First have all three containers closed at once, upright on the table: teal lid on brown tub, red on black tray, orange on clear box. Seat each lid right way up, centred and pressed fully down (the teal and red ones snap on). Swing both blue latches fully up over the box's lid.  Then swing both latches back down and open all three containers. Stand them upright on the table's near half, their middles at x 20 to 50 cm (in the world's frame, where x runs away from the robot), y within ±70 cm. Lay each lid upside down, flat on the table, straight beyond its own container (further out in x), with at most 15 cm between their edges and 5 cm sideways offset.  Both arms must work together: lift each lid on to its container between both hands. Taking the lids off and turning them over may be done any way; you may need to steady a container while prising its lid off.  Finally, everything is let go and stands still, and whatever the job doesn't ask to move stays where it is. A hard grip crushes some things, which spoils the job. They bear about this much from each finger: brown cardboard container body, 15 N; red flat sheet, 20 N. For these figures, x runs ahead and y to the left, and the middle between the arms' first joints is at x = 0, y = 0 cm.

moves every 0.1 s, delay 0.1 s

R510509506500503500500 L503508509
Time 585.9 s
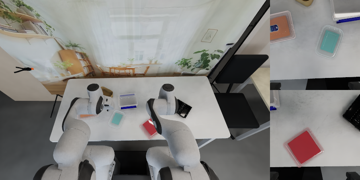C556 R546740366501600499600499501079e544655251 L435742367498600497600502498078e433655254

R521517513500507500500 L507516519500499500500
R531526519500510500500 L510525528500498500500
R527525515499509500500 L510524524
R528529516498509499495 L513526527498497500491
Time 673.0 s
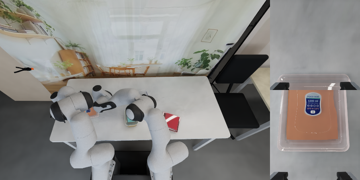C556 R411799407486599497481500598057e507696349 L351799396512599503481499598058e413670340

R504497503 L498499498
R504497503 L498499498
R504497503 L499499499
R504497503
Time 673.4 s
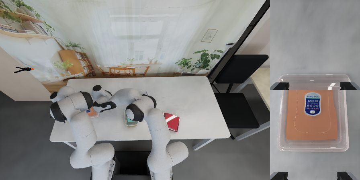C556 R411799407486599497481500598057e507696349 L351799395513599503481499598058e413670340

R504497503
R503497503
R502498502
hold
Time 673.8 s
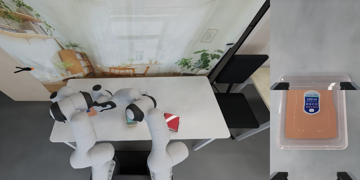C556 R412798407487599497482500598057e507696349 L351799395513599503481499598058e413670340

hold
hold
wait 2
R500511499 L501512500
R499523499 L501524500
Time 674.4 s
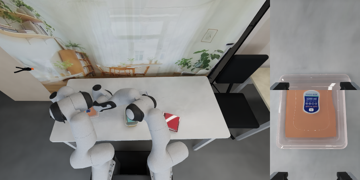C556 R412798408487599497482501598057e507696349 L351799395514599503481499598058e412670340

R498534499 L500535500
R495540500 L498540501
R494531501 L496532502499500503500
R493523502 L496524503500500504500
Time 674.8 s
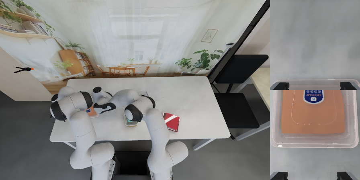C556 R413807406490599496481502598057e505699350 L352808395516599503481500598058e411674343

R492516503 L497517504500500504500
R493510504 L497511503501500503500
R494507504 L496507502501500503500
R494506503 L496505502501500503500
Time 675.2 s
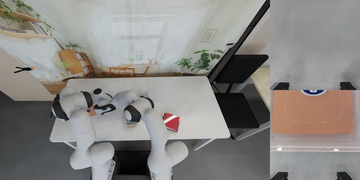C556 R412812406490599496481502598057e504703351 L353813395516599502482501598058e410678346

R493506502 L497505502501500503500
R489505501 L501504503501500503500
R485504500 L506503503501500504500
R483504500 L508502503501500504500
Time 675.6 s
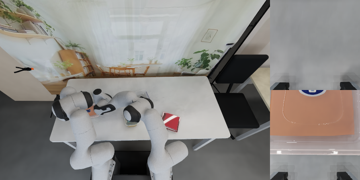C556 R411813406489599496481502598057e503705351 L354814396516599502482501598058e409678346

R484503500 L509501502500499504500
R486503500 L510501500500499504500
R487503501 L511500499500499504500
R486503500 L514500500500499503500
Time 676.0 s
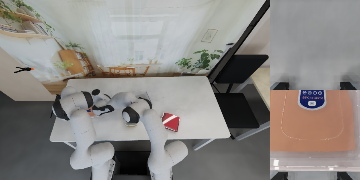C556 R408813406489599497482501598057e501706350 L355814397516599503482500598058e410678347

R484503498 L517500500
R483502497 L518500500
R483502497 L519500500
R484503496 L519500500
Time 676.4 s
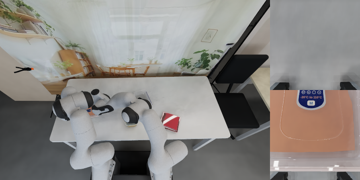C556 R408813407490599497482501598057e500707350 L354814397514599504482499598058e410678347

R484503496500500503500 L519500499
R484503496500500503500 L519500499
R484503496500501503500 L519500499
R485503496500501504500 L520500499
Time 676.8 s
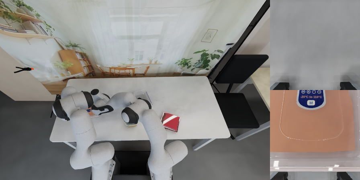C556 R407813407491600497482501598057e500707350 L354814397514599504482499598058e410678347

R485503496500501504500 L520500499
R485503496500500504500 L520500499
R494503498500500504500 L510500497
R502503499500500504500 L502500496
R504503500500500504500 L500500495
R506505500500500504500 L499500495
R507507500500500504500 L497500495
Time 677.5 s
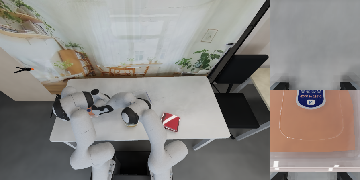C556 R408813407491600497482501598057e500708350 L354814397514599504482499598058e410678347

R506506500500500503500 L497500495
R504504499500500503500 L498499496
R498502498500500503500 L503499497
R493501498500500503500 L507499498
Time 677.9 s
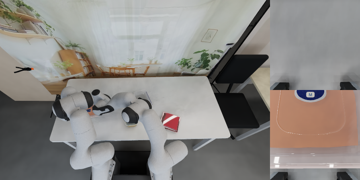C556 R409814407491600497482501598057e500708350 L354814397514599504481499598058e410678347

R490501497500500503500 L510499499
R490501497500500503500 L510499499
R489501498500500503500 L511499498
R487502498500500503500 L513498498
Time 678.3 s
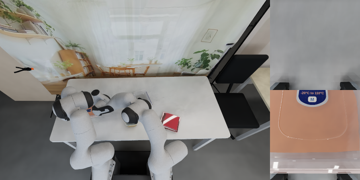C556 R408814406491600498482501598057e500708350 L355815397514599504482499598058e410678347

R484502498500500503500 L516498499
R482502497500500503500 L518498499
R482502497500500504500 L518498499
R482502497500500504500 L518498499
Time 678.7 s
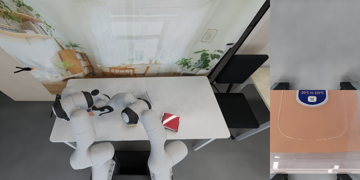C556 R408814407491600498482501598057e500708350 L355815397514599504482499598058e410678347

R483502497500500504500 L519499499
R483502496500500504500 L519499499
R483502496500500504500 L519499499
R483502496500500504500 L519499499
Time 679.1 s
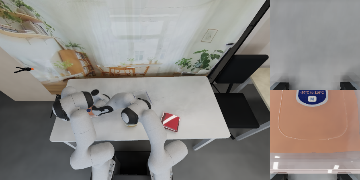C556 R408814407492600498482501598057e499708349 L354815397514599504482499598058e410678347

R483502496500500505500 L519499499
R483502496500500505500 L519499499
R483493496500500505500 L519492499
R483485496500500505500 L519485499
R489469497500500505500 L524469500
R494454498500500504500 L530456500
R504445497499502504500 L539449501498501500500
R513441494498503504500 L548447500497502499500
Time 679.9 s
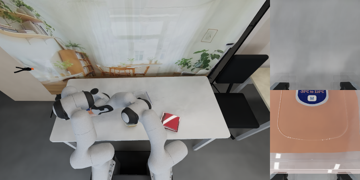C556 R408809409492600499482499598057e500705349 L354809399512599505482497598058e412675345

R524449491498506505500 L558456502497505498500
R532459488498508505500 L565465502497507497500
R527470486498508505500 L561477499496507497500
R528476485498509506500 L561483500496508498500
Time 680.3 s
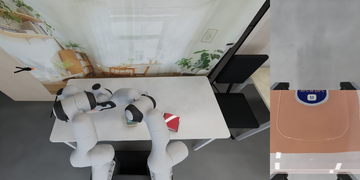C556 R417797411493600500486500599057e507694348 L363796404511599506486496599058e419668339

R528479484499510507500 L561485501496510498500
R525481485499510507500 L559487501496510499500
R528481486500512507500 L562487503496511499500
R530482487500513507500 L565488504497512499500
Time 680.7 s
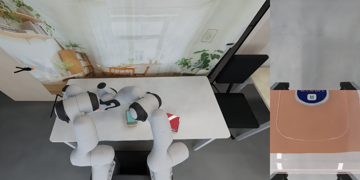C556 R429794410494600499495500600057e513685346 L375793408512599504495497600058e423665337

R527483487500512507500 L562490503497511498500
R528485488501513507500 L564492503497512498500
R528487488501514507500 L565494504496513498500
R525488488501514507500 L562495503496513499500
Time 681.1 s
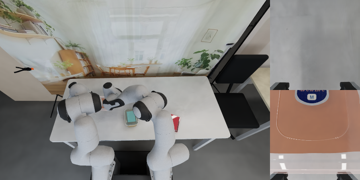C556 R440792409493600500507501600057e519678344 L387791413512599503507496600058e427664336

R526489489502515507500 L564496505496514499500
R526489491502515507500 L565496506496514499500
R524489492503515506500 L563497506496514499500
R524489493503515506500 L564498506496514499500
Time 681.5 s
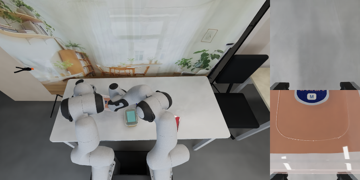C556 R452792407493600500520501598057e524673341 L399790418512599501520496598058e431664336

R524489494503516506500 L564499506496515499500
R522489495503516507500 L563500505496515499500
R522488496503516507500 L563502505496515500500
R521488497504516507500 L564504506496515500500
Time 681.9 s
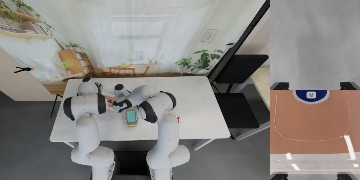C556 R463792406494600501532501595057e528669338 L412789424512599501532495595058e434664336

R519488498504516507500 L561505505495515500500
R519488499504516506500 L562506505495515500500
R520488500504516506500 L563506504495516500500
R518488501505516506500 L560506503495515500500
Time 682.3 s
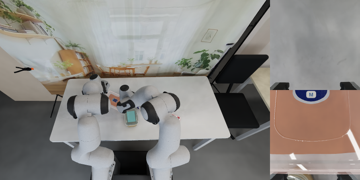C556 R474792405494600502545501590057e531666335 L426788429512599499545495589058e438665338

R518488502505516506500 L561505503495515501500
R518488502505516506500 L562505502495515501500
R517488503505515506500 L560506501495515501500
R518488505505516506500 L561506501495515501500
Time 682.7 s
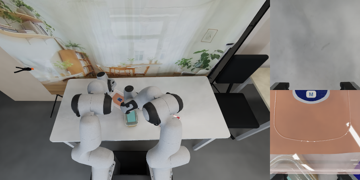C556 R483792404495600503556501583057e533663332 L439788434512599498556495583058e441668340

R519488506506516506500 L561506501495515501500
R517488507506515506500 L560506500495515501500
R518488507506516506500 L561506500495515501500
R519488508506516506500 L561506499495515502500
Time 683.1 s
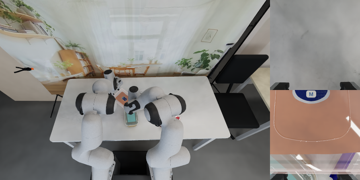C556 R491793403495600503565500576057e535661330 L450788438511599497565495576058e445670343

R518488509506515505500 L559506498495514502500
R519488510506515505500 L560507498496515502500
R519488511506516505500 L560507498495515502500
R518488512507515505500 L558507497495514502500
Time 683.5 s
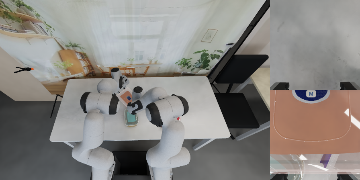C556 R501793402496600504575500566057e537660328 L466788443510599495575495566058e449674345

R518488513507516505500 L559507497495515502500
R519487514507516504500 L559507497496515502500
R518487515507515504500 L557507496496514502500
R520487516507515504500 L558507495495514503500
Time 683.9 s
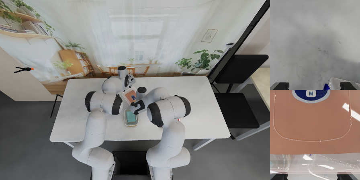C556 R509793402497600504583500556057e539659327 L479788447510599494583495555058e453679348

R520487516507515505500 L557507495495514503500
R519487517508515504500 L555507494495514503500
R512487517508512504500 L544508491495511503500
R510487517508511504500 L538508489495510503500
